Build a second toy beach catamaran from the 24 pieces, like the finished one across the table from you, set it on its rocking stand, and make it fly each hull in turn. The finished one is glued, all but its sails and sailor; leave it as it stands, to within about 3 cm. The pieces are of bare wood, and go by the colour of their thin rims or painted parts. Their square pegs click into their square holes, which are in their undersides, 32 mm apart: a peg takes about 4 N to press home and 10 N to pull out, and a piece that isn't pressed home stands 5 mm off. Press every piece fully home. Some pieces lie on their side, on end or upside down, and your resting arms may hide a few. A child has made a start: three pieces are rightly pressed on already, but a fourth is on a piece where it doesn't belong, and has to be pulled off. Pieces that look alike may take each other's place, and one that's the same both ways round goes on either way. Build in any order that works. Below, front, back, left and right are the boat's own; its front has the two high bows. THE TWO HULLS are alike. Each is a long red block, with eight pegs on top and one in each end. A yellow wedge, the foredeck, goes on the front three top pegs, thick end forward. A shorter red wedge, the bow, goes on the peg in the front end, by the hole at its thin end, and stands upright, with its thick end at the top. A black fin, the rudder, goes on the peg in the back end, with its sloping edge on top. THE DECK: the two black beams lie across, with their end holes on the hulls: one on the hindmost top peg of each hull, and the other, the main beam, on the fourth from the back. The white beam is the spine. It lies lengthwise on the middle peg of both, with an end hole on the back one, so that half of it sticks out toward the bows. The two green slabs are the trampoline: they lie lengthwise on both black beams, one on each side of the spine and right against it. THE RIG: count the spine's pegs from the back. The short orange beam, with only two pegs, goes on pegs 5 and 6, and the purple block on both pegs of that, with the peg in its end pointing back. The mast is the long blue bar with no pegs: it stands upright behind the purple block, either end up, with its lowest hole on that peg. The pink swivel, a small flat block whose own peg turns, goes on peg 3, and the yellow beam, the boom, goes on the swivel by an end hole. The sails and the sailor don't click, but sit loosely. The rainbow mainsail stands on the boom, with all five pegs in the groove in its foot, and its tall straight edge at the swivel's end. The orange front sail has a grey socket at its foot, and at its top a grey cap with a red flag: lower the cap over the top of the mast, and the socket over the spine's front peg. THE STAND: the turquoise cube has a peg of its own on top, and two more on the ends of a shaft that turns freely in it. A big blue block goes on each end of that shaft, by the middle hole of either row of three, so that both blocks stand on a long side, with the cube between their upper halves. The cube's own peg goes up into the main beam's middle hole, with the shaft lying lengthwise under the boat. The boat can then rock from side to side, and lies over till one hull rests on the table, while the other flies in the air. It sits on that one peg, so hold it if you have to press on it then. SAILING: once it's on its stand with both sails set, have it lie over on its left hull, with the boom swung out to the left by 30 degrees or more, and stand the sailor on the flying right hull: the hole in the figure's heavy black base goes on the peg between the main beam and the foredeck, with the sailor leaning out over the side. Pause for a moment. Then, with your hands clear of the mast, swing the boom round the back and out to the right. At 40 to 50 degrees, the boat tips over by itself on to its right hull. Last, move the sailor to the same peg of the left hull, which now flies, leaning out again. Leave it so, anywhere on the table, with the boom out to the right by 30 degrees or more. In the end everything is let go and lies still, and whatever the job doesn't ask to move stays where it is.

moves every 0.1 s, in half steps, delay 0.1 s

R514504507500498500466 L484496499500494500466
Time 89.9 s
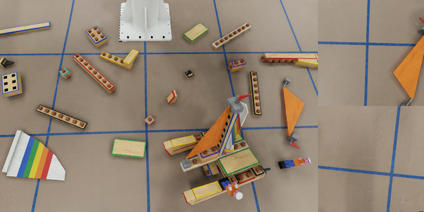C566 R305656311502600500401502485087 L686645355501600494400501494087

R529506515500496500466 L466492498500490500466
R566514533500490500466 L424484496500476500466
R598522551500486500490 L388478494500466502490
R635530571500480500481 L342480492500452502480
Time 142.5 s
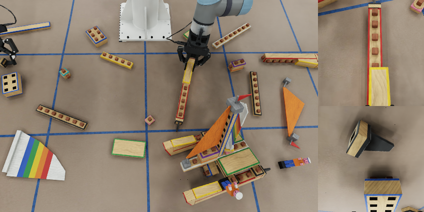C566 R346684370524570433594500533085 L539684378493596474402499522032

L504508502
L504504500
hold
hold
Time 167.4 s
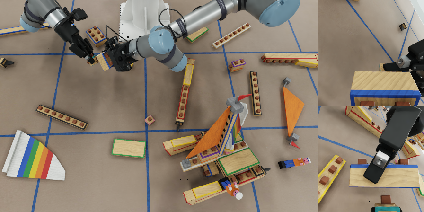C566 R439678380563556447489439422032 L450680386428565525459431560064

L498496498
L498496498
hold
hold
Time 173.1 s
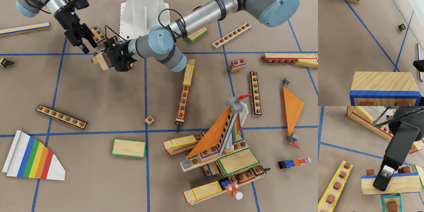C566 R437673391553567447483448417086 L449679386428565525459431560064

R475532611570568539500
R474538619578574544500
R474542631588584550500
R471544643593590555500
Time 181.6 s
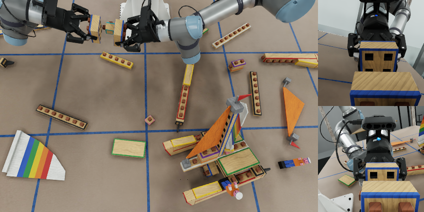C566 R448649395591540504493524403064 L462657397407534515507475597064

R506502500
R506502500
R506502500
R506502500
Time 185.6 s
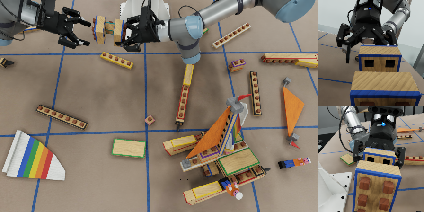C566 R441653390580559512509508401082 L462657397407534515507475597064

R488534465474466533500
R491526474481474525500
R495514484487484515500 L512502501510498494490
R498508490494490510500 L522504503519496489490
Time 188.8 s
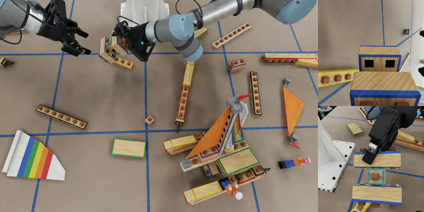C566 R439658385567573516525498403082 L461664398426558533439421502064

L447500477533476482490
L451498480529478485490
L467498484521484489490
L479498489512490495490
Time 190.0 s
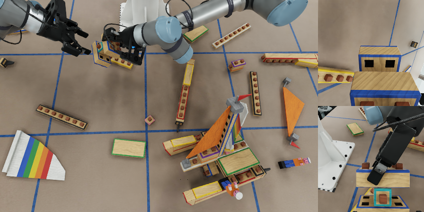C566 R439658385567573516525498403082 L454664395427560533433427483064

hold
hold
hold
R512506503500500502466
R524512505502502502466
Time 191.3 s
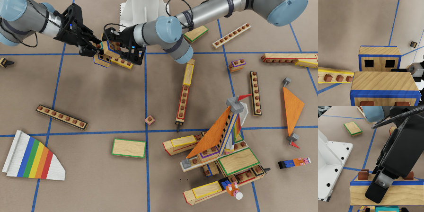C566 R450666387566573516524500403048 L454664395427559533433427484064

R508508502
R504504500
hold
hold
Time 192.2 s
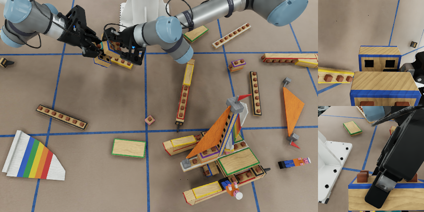C566 R451667388567573516524500403048 L454664395427560533433427484064

R498498500
R498498500500500500467
R500500500500500500469
R500500500500500500469
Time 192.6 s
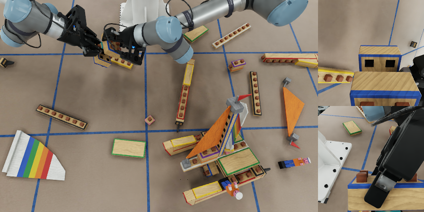C566 R451667388567573516524499403032 L454664395427559533434427484064

R500500500500500500469
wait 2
L500502500502500500518
L500502500502500500518
L500502500502500500518
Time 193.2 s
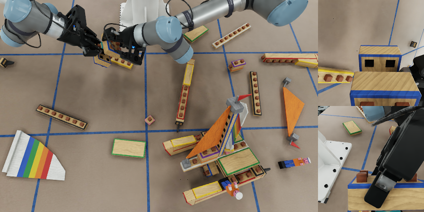C566 R451667388567573515524499403032 L454664395427559533434427483066

L500502500500500500518
L512490493500500500515
L525478485
L555468481498502500500
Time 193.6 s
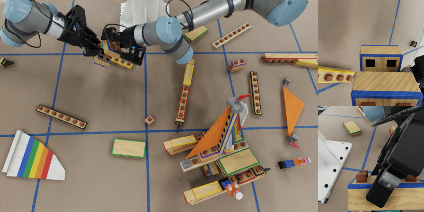C566 R451667388567573515524499403032 L455664395427559534434427483082

L583460476494506498500
L631472482486514497500
L669484490480522497500
R502504496498492504490 L702500502472530497500
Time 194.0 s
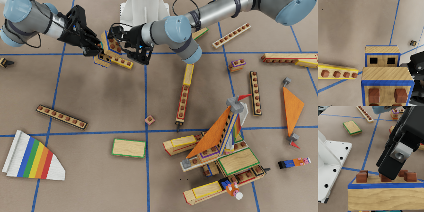C566 R451667388567573516524499403032 L466660393428561534433427488082

R502508490494484508490 L724512509468536494500
R505520480483466517490 L736522516466538494500
R507530472475452527490 L743526518464540494500
R510542460464434536490 L745528520464542494500
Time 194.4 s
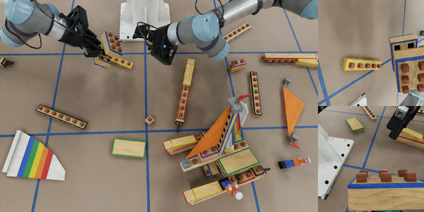C566 R451669386562577518532496405032 L493662394435567536431428508082

R514548453456420542490 L747528520462542494500
R517554445450406550490 L747528522462542494500
R517558441447398553490 L747528522462542494500
R515558439445396555490 L747528522462542494500
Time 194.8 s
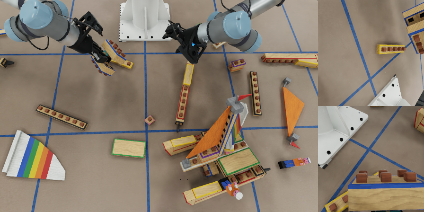C566 R453675380540590519563488423032 L523666396443574536432433531082

R515556443447396555490 L745528522462542494500
R513556449453406550490 L745528522464542494500
R510554454458416546490 L745528520464542494500
R508562464468434536490 L745530520464542494500
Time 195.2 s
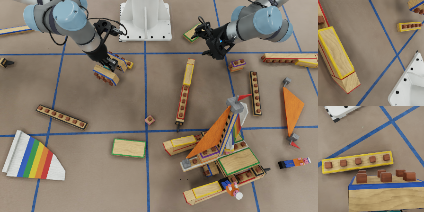C566 R456683372511599507592493461032 L556671399452581533439442555082

R505568472477450527490 L747530520462542494500
R505562484485468517490 L747530520462542494500
R502556492491482512490 L747528520462542494500
R502540496496490506490 L745528520462542494500
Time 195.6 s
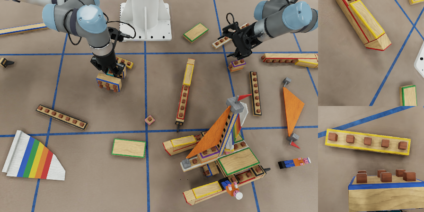C566 R456689369501600501597499476032 L582674401458586528448452571082

R502524500498494504490 L745528520462542494500
R502514500 L745530520462542494500
R500508502 L747532522462542494500
R500504502 L749532522462542494500
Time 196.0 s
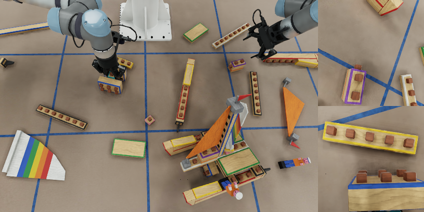C566 R456692369500600500598500478032 L611678404464591521461465585082

L749530522462542494500
L747530522462542494500
L747530522462542494500
L731528521464540494500
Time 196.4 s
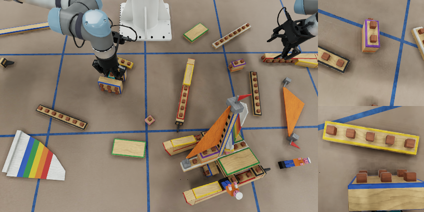C566 R456692369500600500598500479032 L641682406469594512477480595082

L717528521466538494500
L687524517472532495500
L661520516476528495500
L624514512482520495500
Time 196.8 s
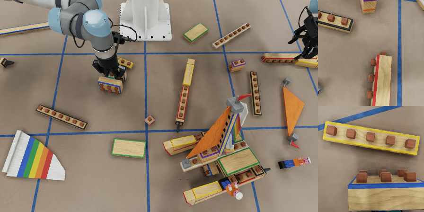C566 R456692369500600500598500479032 L666685408473596504491494599082

L592510511486516497500
L560506507492510498500
L536504506494506500500
L520502503
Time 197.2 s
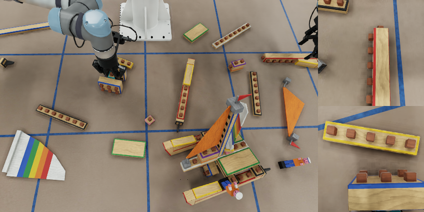C566 R456692369500600500598500479032 L676686409474596500497499600082

L510500502
L504500500
hold
hold
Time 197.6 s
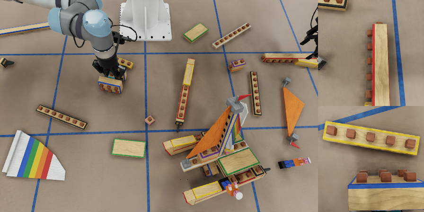C566 R456692369500600500598500479032 L677687409474596500498500600082

hold
hold
R500500498500500500522 L494512500500500500483
R500500498500500500522 L486522499500500500483
R500500498500500500522 L476542501500498500483
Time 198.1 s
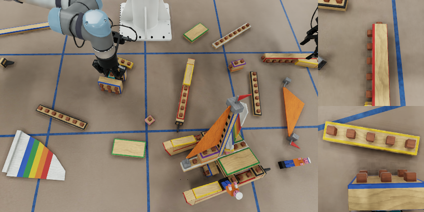C566 R456692369500600500598500479032 L677687409474596500498500600082

R500500500500500500522 L466558498
R500482500500500500517 L466568498500500500495
R500466500 L468574498
R490438504500496500500 L474564499
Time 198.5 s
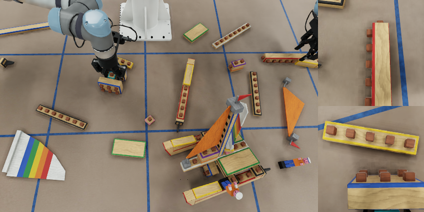C566 R456691369500600500598500479054 L673695409474596500498500600065

R480416505502494500500 L478554499
R462418508504486502500 L484536499
R445426509506482504500 L490522498
R427444512508474506500 L494512498
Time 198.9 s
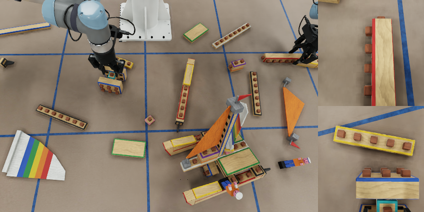C566 R454682369500600500598501482054 L672700409474596500498500600065

R413458516510468506500 L496506498
R377470520515454511500 L496504498
R343476526519442513500 L496502498
R308484531523430515500
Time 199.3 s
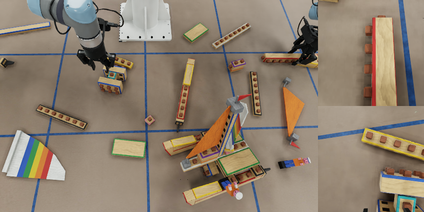C566 R439677372495600506600505502054 L671701409474596500498500600065

R286488536525420517500
R286492536525420517500
R292494536525422517500
R318496531523432515500
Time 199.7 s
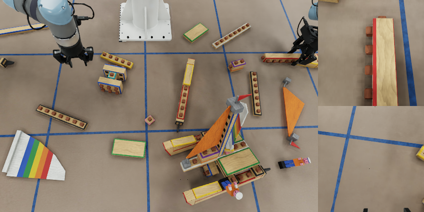C566 R417676375486598512595510531054 L671701409474596500498500600065

R340498528521440513500
R351500527519444511500
R353502525519446511500
R330504528521438513500
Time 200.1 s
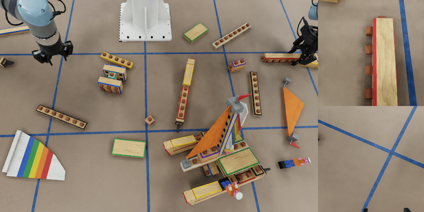C566 R398676378477596516583511555054 L671701409474596500498500600065

R306506531523430515500
R284510533525420517500
R270512537527414519500
R276520535527416519500
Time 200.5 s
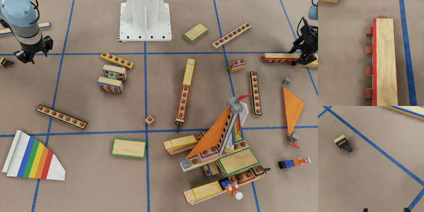C566 R375677382466593516562509578054 L671701409474596500498500600065

R286526534525420517500
R320538529523432515500
R349546525519444513500
R385544518513458511500
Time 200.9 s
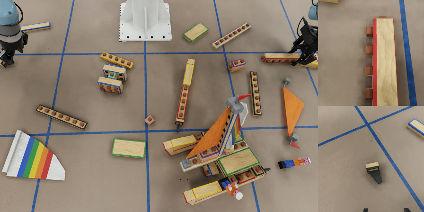C566 R349682385455588512532503595054 L671701409474596500498500600065

R415540514510470508500
R445528509506480504500
R466518506504488502500
R480510505502494502500
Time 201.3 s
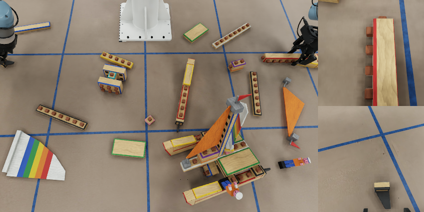C566 R342685386452587510522501597054 L671701409474596500498500600065

R488504503
R492502504
R496502504
R496502502
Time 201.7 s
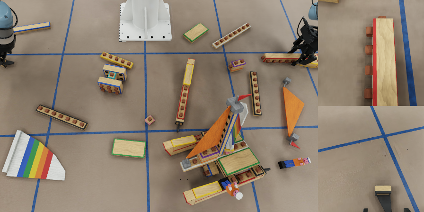C566 R341686387451587510521501598054 L671701409474596500498500600065

hold
hold
hold
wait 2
R492508504 L500500500500500500460
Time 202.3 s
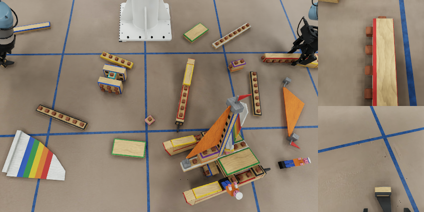C566 R340686387451587510521501598054 L671701409474596500498500600065

R482516505 L500502500500500500460
R468532508 L500500500500500500460
R455544510
R453554512 L500500500500500500460
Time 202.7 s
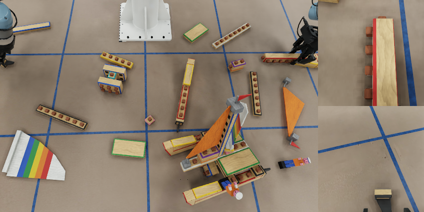C566 R338688387451587510521501598054 L671701409473596500498500600044

R453560510 L500500500500500500460
R462554508 L500500500500500500460
R470546507 L500500500500500500460
R480532505
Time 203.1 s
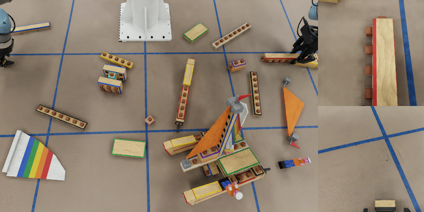C566 R332696389451587510521501598054 L671701409473596500498500600044

R488518503
R494510502
R498504500
hold
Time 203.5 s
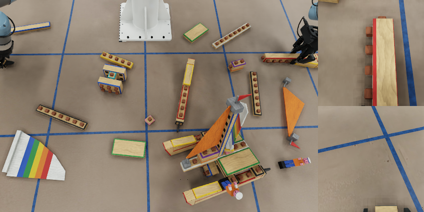C566 R331697389451587510521501598054 L671701409473596500498500600044

hold
hold
R502500500502500498460 L500484500
R500500500502500498460 L500468500
R500500500502500498460 L480444499502498504490
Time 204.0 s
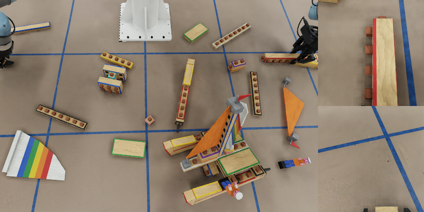C566 R331698389451587510521500598053 L671700409474596500498500600044

L460424496504498508490
R502500500500500500461 L414402492505498518490
R502500500500500500469 L374386488507496526490
R502482500500500500470 L338372486508496534490
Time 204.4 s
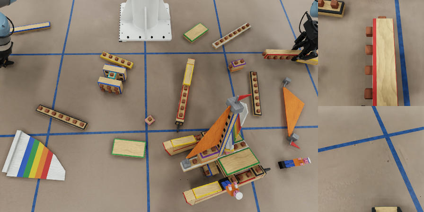C566 R331697389452587511521500598031 L665691408469595501497498600044

R502464500500500500470 L317364483510496541490
R514420501498500496490 L301362482510496545490
R526382501498500492490 L293362482510496547490
R546342502499500486490 L283368481510496549490
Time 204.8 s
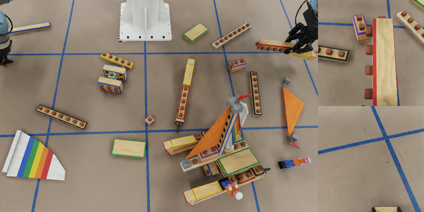C566 R333690389453588510521500598031 L639673406451587504495493600044

R564310501499502480490 L279374481512496549490
R576290502499502476490 L271388481512496551490
R586280500497502472490 L267398481511496553490
R598280495495500470490 L261414480511496553490
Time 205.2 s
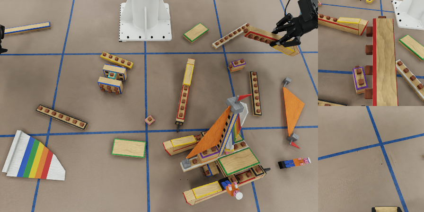C566 R340669389460591511522498598031 L616660404436577506495488599044

R611286489494500466490 L257428480513494555490
R625318474490498463490 L253446480513494555490
R638348463488496463490 L249458480513494557490
R649400443482494461490 L263472482513494555490
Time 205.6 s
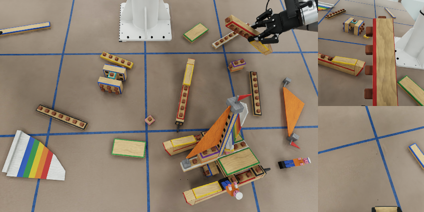C566 R354645386474596508522498598031 L587653401421560508496483598044

R660444428478492461490 L275480483512496551490
R678484415474492457490 L306484486510496545490
R697508406470492454490 L332488488510496539490
R715522408470492450490 L372490490507498528490
